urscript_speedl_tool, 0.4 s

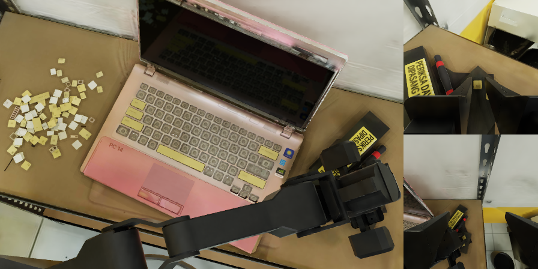R 354 614 145, 18 67 72, 97 1 -25, 85. L 301 845 136, 68 71 18, 26 -1 -96, 19. Camera 877, 0 96 28, 100 0 0

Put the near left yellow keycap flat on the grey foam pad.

speedl(in_tool([0.000, 0.000, 0.000, 0.00, 0.00, 0.00]), a=5) # right
rq_move(3) # right
speedl(in_tool([-0.011, 0.028, -0.114, 0.07, 0.05, -0.30]), a=5) # left
rq_move(197) # left
